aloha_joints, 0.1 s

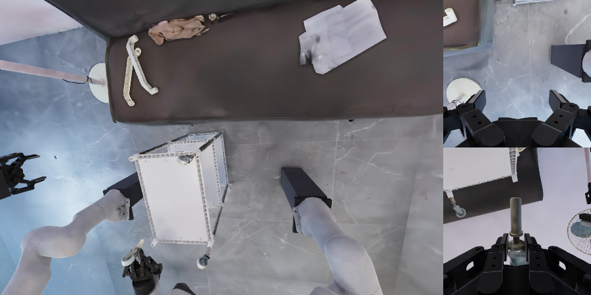R joints 111 51 0 -62 -82 77 -98, -3 167 458, 99 10 -3, -9 97 23, 21. L joints -1 -42 0 -153 0 112 46, 330 572 416, 1 0 -100, -100 3 -1, 85. Camera 513 -261 882, -22 17 -96, -5 -98 -17
[-0.012, -0.727, 0.001, -2.673, 0.002, 1.955, 0.804, 1.00, 1.941, 0.895, -0.007, -1.076, -1.429, 1.335, -1.706, 0.25]

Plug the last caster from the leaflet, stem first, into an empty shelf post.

[-0.012, -0.727, 0.001, -2.673, 0.002, 1.955, 0.804, 1.00, 2.010, 1.021, 0.006, -0.976, -1.522, 1.336, -1.838, 0.00]
